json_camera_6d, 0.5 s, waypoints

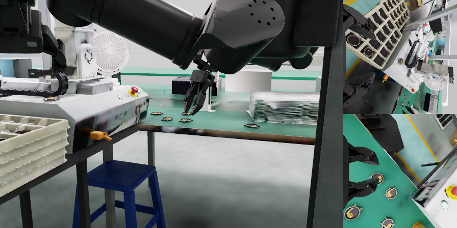R 71 -9 1172, -35 94 -1, -51 -18 84, 38. L -290 -78 613, -28 41 87, 95 -5 32, 92. Camera 277, 0 -98 -21
{"right": {"position": [0.071, -0.009, 1.172], "rotation": [-0.786, -0.300, -0.541, -0.510, -0.181, 0.841], "gripper": 0.038}, "left": {"position": [-0.290, -0.078, 0.613], "rotation": [-0.172, -0.912, 0.372, 0.945, -0.046, 0.324], "gripper": 0.092}}

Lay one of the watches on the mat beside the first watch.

{"right": {"position": [0.059, -0.002, 1.194], "rotation": [-0.798, -0.303, -0.522, -0.488, -0.185, 0.853], "gripper": 0.060}, "left": {"position": [-0.290, -0.078, 0.613], "rotation": [-0.172, -0.912, 0.372, 0.945, -0.046, 0.324], "gripper": 0.092}}
